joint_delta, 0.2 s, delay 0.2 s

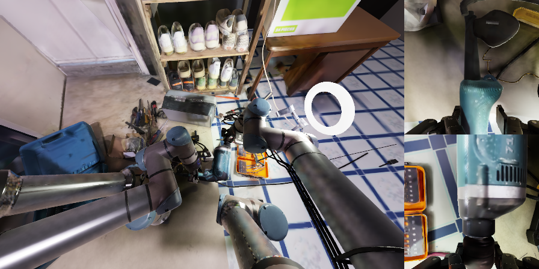R joints 81 -103 131 -119 -78 2, 378 -128 151, 4 21 -98, 18 96 21, 41. L joints 28 -116 143 -120 -110 36, 165 34 144, -29 -22 -93, 95 -17 -26, 51. Camera 77 -3 770, 47 5 -88, 5 -100 -3

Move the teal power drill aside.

R486451547509498491460 L439464537485501441460
